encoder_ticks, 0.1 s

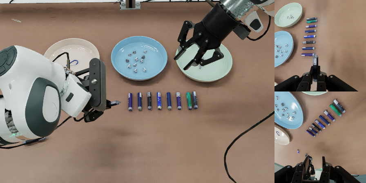R joints 32 23 -11 -104 51 114 41, 517 -139 212, -27 59 -76, -76 -62 -21, 36. L joints -19 21 -31 -133 -44 182 90, 439 75 117, 23 -49 -84, -97 -5 -24, 12. Camera -8 -2 854, 55 -1 -83, -1 -100 1
2416,2308,1922,862,2625,3349,2519,36,1835,2288,1700,537,1544,4120,3071,12

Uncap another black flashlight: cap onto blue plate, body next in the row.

2415,2326,1930,879,2644,3344,2528,36,1840,2344,1679,608,1481,4125,2984,0
